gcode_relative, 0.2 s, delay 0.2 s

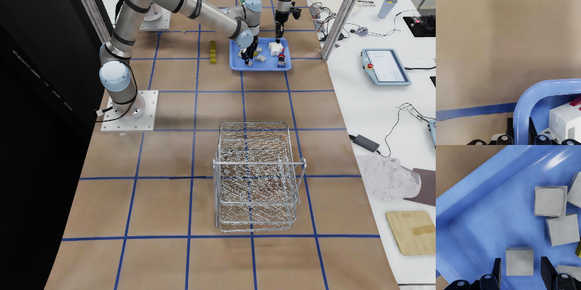R 594 -54 37, 4 -3 -100, 58 82 -1, 45. L 775 122 20, -1 -26 -96, -2 -96 26, 16. Camera 430 -1127 988, 0 49 -87, 100 0 -1

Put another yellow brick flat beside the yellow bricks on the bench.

T1 G91 G1 X0.1 Y0.4 Z9.3 A0.6 B0.1 C-6.3 S45.5
T2 G91 G1 X0.0 Y0.0 Z0.0 A0.0 B0.0 C0.0 S0.4
